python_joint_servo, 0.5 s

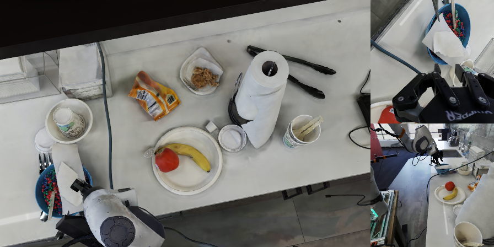R joints 36 0 -13 -143 -10 177 91, 551 244 143, 50 22 -84, 71 44 54, 40. Camera 308 51 1199, 27 -12 -95, -43 -90 0
arm.servo_j([0.627, 0.002, -0.235, -2.488, -0.175, 3.081, 1.592])
arm.gripper.move(0.040)

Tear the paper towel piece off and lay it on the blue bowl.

arm.servo_j([0.643, -0.198, -0.227, -2.414, -0.138, 2.647, 1.559])
arm.gripper.move(0.041)
